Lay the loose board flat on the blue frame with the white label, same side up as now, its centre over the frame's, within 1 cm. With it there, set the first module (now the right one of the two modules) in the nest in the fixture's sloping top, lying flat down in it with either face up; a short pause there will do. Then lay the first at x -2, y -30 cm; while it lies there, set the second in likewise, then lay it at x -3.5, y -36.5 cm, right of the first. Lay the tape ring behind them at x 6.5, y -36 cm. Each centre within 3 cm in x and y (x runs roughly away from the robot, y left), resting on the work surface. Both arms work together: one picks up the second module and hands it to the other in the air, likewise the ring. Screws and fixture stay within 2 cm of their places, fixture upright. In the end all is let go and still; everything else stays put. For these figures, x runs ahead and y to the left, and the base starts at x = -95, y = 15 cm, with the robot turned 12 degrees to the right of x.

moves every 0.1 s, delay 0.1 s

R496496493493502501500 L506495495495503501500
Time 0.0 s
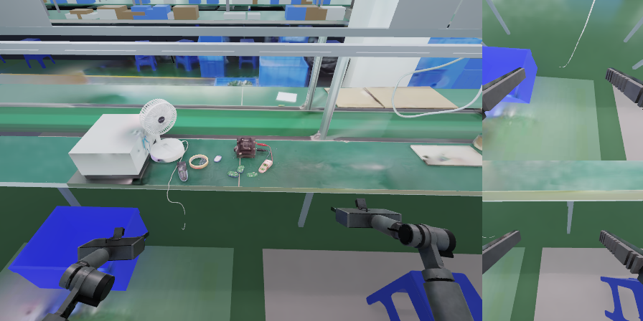C541 R597672382498567574600503500092e603632255 L402687363498567574600498505093e401635235 E500541

R496495483485505501500 L515492489489506502500
R490490474478507501488 L525484482482509503491
R485486466472508502488 L533478475477512504491
R480482459472508502485 L539474472477513504488
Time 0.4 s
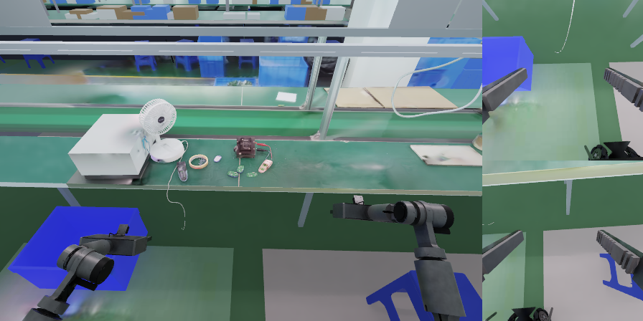C541 R592668373501584554600504491084e597629265 L410683356502582558600502494087e398634243 E500541

R477480454473508502489 L543473468476513504491
R475483451478507502487 L545474468480512504489
R474483451483505501490 L545475468483510503491
R473488449490502500489 L546479466487507502490
